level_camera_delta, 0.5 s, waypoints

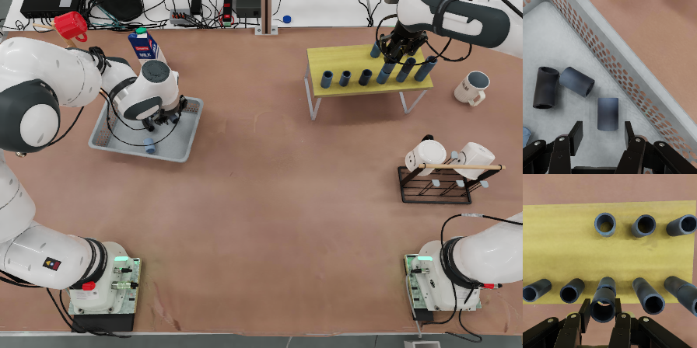R 393 772 681, 0 100 2, 100 0 8, 32. L -344 1000 615, -16 97 20, 76 -1 65, 54. Camera 1046, -1 93 36, 100 1 0

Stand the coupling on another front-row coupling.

R501508501500501499468 L498527507500500500499
